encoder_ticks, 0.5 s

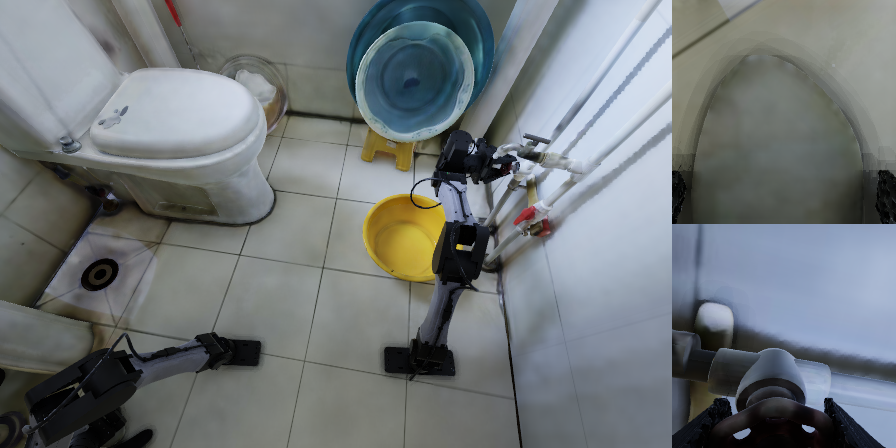R joints -7 124 106 19 83 -101, 489 -513 318, 0 -100 0, 19 0 98, 46. L joints 138 115 70 -48 36 95, -183 578 17, 43 40 -81, 69 -72 2, 94. Camera -123 -41 972, 52 2 -86, 4 -100 1
1969,3463,3249,2266,2988,896,46,3619,3361,2846,1501,2455,3127,94

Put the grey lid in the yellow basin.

1970,3467,3250,2270,2988,1171,36,3616,3362,2825,1538,2455,3113,68
